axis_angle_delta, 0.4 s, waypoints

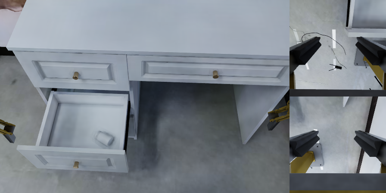R 427 -464 -172, 1 -1 -100, 1 -100 1, 81. L 343 483 -176, -3 3 -100, 1 -100 -3, 82. Camera 9 -16 649, 54 3 -84, 5 -100 0

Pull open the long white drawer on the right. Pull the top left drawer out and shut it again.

right position: 5.3 12.0 5.9; rotation: -0.37 -0.92 0.16 20.9; gripper: 4.7
left position: 9.5 -12.5 4.2; rotation: 0.65 -0.71 -0.27 24.2; gripper: 4.8
